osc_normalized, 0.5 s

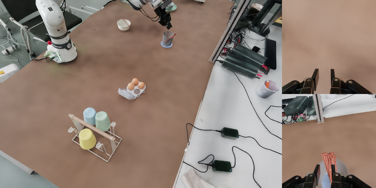R 575 18 150, 74 -11 -66, -17 -99 -3, 27. L 425 294 141, -3 6 -100, 50 -86 -7, 27. Camera 848 -1139 871, -21 54 -82, 89 44 6

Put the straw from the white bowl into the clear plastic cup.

[-0.668, 0.036, -0.080, 0.207, 0.527, -0.161, 0.39, 0.000, 0.000, 0.000, 0.000, 0.000, 0.000, 0.40]
